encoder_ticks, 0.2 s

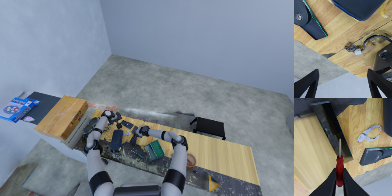R joints -74 19 -87 -81 -21 2 -44, 497 41 102, 30 21 -93, 44 83 33, 9. L joints -68 24 -55 -46 -53 -41 -56, 614 242 159, 29 17 -94, -51 86 0, 69. Camera -70 -44 1184, 68 -2 -73, -4 -100 -2
1208,2267,1055,1126,1814,2068,1553,9,1271,2326,1421,1527,1444,1585,1410,69

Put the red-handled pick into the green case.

1176,2282,1019,1132,1746,1922,1581,5,1271,2326,1421,1527,1444,1585,1410,70
